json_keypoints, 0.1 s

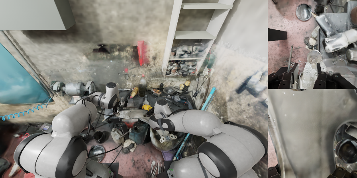R 337 -173 125, -7 -3 -100, 66 -75 -3, 85. L 445 200 236, 1 6 -100, 100 -2 1, 41. Camera -57 32 1088, 67 0 -74, -3 -100 -2
{"right": {"points": [345.9, -169.9, 245.0, 303.0, -133.4, 126.8, 371.7, -212.4, 123.9]}, "left": {"points": [443.6, 192.8, 355.7, 475.5, 199.1, 236.2, 414.1, 200.2, 235.7]}}

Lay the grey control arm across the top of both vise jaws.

{"right": {"points": [364.8, -165.2, 262.0, 328.4, -127.2, 142.7, 394.1, -205.2, 141.4]}, "left": {"points": [461.9, 186.6, 324.3, 492.3, 187.3, 204.2, 430.7, 186.9, 204.5]}}
